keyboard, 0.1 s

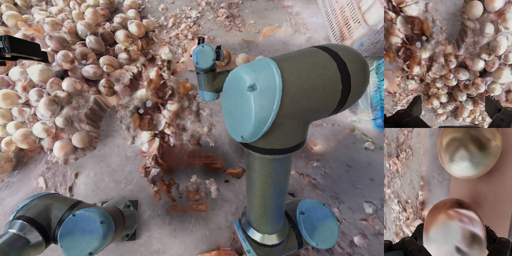R 40 679 626, 0 72 69, 1 69 -72, 81. L -361 307 269, -2 86 51, -100 2 -8, 88. Camera 735, 0 94 34, 100 0 0

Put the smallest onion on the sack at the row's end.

R> f6 x36
